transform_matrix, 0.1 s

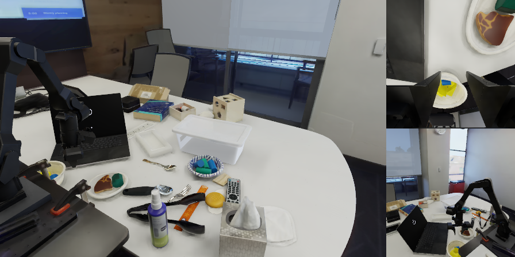R 262 144 91, -10 7 -99, -48 -88 -1, 50. Camera -146 -633 616, 77 45 -45, 51 -86 0
matrix: 0.870 -0.483 -0.098 0.262 -0.478 -0.876 0.069 0.144 -0.119 -0.013 -0.993 0.091; gripper: 0.050

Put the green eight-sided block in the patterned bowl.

matrix: 0.829 -0.557 -0.044 0.300 -0.555 -0.830 0.044 0.077 -0.061 -0.012 -0.998 0.088
